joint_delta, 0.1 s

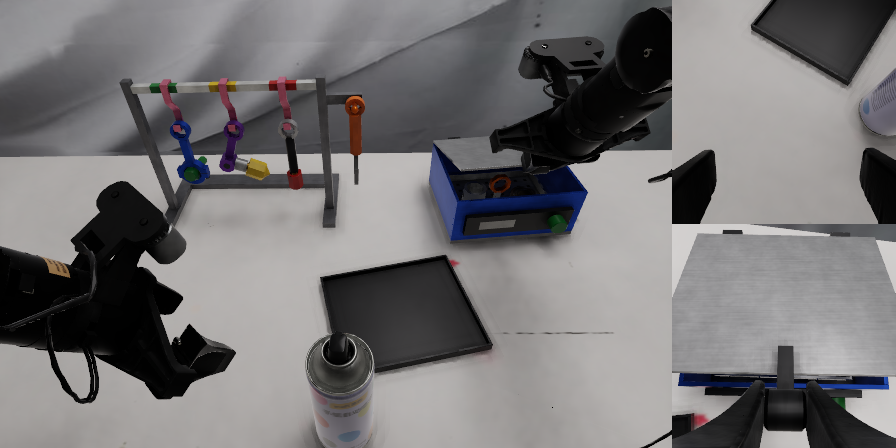R joints 7 104 -80 -4 36 6, 477 -244 152, 54 4 -84, 8 -100 0, 22. L joints -24 74 -36 -30 28 45, 252 142 137, 41 -40 -82, -70 -71 0, 84. Camera 16 -12 480, 73 4 -68, 1 -100 -5

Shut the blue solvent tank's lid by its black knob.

R496520517507498493489 L500500500500500500501
